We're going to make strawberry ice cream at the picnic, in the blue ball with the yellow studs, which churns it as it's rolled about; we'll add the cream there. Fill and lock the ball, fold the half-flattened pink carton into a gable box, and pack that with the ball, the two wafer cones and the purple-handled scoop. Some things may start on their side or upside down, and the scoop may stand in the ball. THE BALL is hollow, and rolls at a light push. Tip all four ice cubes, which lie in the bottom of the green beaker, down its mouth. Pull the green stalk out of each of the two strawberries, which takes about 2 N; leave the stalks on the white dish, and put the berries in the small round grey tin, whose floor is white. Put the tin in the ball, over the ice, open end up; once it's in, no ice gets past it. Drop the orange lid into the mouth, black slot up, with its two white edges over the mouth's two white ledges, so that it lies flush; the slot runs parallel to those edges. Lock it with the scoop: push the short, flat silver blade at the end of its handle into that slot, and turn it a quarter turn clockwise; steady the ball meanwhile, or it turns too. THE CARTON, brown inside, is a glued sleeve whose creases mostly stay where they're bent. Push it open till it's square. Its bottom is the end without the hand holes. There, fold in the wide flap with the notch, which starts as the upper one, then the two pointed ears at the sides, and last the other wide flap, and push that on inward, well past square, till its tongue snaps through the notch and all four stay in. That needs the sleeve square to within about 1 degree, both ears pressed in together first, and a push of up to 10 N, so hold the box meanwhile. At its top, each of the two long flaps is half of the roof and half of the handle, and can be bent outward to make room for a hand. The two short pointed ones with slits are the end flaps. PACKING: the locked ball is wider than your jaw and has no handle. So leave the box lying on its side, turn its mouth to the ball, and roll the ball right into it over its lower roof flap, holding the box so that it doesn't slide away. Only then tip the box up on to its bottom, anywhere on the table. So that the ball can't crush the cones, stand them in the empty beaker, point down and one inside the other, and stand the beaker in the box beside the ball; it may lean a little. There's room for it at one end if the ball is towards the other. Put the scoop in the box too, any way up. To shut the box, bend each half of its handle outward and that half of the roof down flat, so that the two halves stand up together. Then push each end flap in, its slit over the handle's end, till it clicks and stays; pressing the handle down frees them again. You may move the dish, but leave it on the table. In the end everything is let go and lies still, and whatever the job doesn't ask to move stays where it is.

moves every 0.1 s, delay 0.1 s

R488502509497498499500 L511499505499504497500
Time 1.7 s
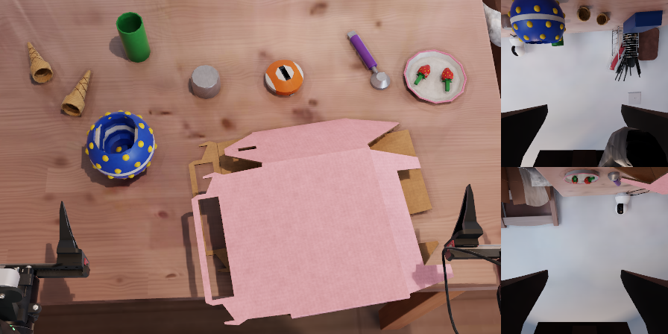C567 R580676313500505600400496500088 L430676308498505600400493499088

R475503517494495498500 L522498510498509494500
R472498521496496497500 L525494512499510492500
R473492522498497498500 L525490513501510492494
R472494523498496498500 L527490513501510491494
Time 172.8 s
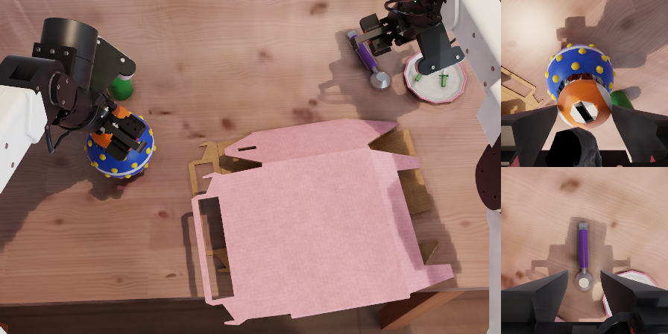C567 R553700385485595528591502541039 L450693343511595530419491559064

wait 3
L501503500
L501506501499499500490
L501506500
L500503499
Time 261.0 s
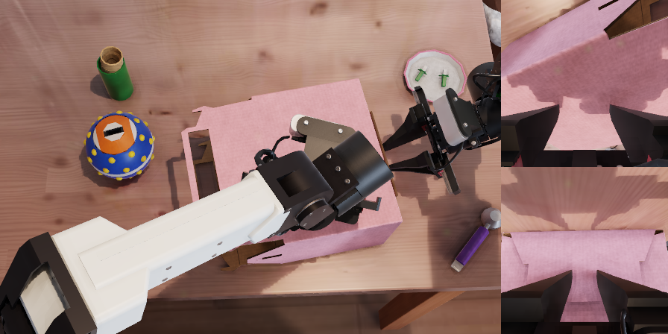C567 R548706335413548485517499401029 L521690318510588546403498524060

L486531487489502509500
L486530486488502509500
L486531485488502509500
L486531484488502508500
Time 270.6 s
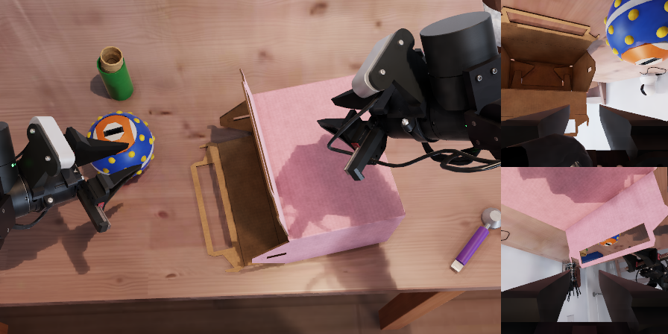C567 R521654327437567539444496417034 L460682326577543547448500585035

R498495504502520497500 L471493514502514499507
R498494505503520497500 L470492515502514499507
R497494505503519497500 L470492514502514499500
R497494504503520497505 L471495513502513498500
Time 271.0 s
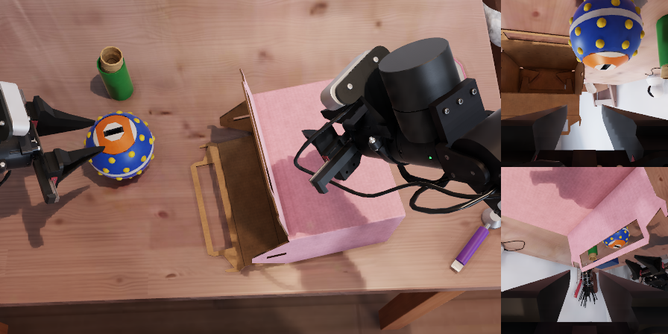C567 R517655324447570548431497428034 L447683334582546534462500593041

R496496503502522497505 L471498513501513498500
R498498504502520497500 L476498511501511498500
R498500503502521497500 L480508507501510499500
R496501502502523497500 L482518507500509499500
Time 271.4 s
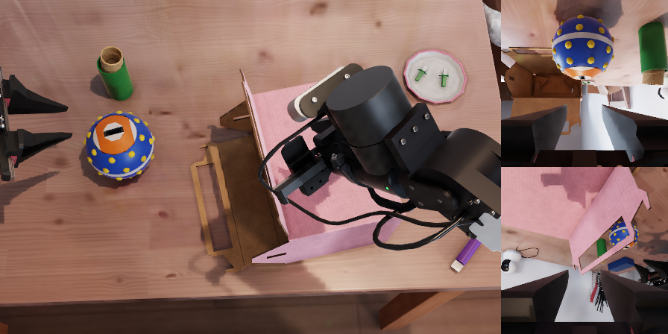C567 R513656321460573555419500441038 L436685339587546520477500597041

R498499504503519498500 L487515504500506499500
R500499506503518498500 L494518501500504499500
R500498505504518498500 L498522500501504499500
R498500504503518497500 L498529501500503499500
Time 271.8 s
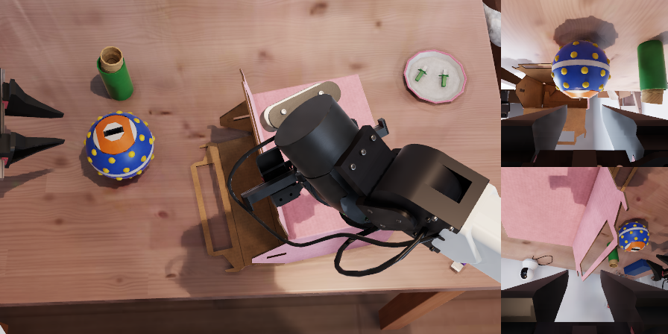C567 R510658318471575559411502454038 L432692341588547512486500599041

R502498506504514498500 L498518502
R503496508504513499500 L499512502502501499500
R503495508505512499500 L499512502
R502496507505512499500 L499513502501501498500
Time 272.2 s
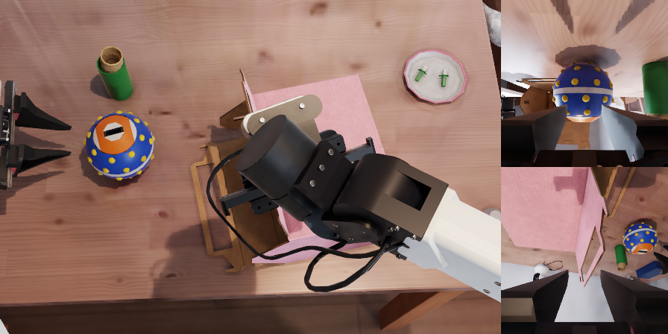C567 R507660316481577561406504465038 L432702340588547508490501600041

R503496507505511499500 L499510502
R503495509505509499500 L499507502500500499500
R504495510505508499500 L499504502
R504495510505508499500 L499504502501500499500
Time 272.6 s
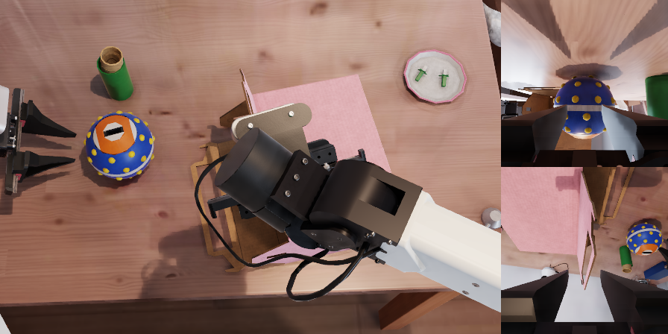C567 R506661315487578562404505473038 L432709340588547506493501600041

R504494509505508499500 L499503502
R504494509505507499500 L499503502
R504494509505507499500 L499502502500500498500
R505494510506506499500
